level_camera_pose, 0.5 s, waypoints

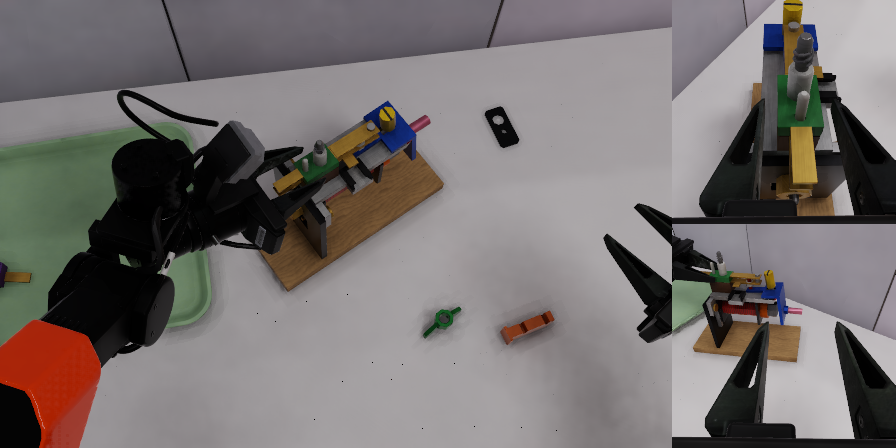R 260 658 245, -68 0 74, 74 0 68, 40. L -35 746 344, 79 26 55, 57 -1 -82, 40. Camera 912, 0 93 36, 100 0 0
R565664311432500574574500568040 L491687336579526555557499418040

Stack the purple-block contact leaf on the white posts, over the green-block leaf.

L485683331579526555557499418040
